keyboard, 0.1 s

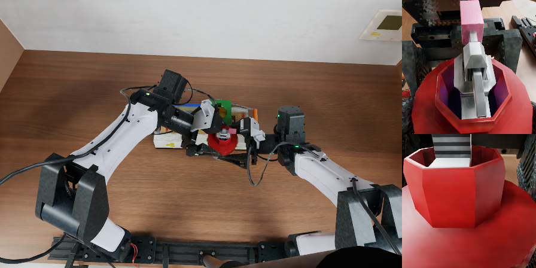R 81 652 300, -98 19 9, 9 0 100, 80. L 62 618 297, 87 46 -19, -22 1 -98, 80. Camera 836, 2 89 45, 100 -2 0

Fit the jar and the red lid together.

R> d5 r1 s1 L> d1 s1 x11
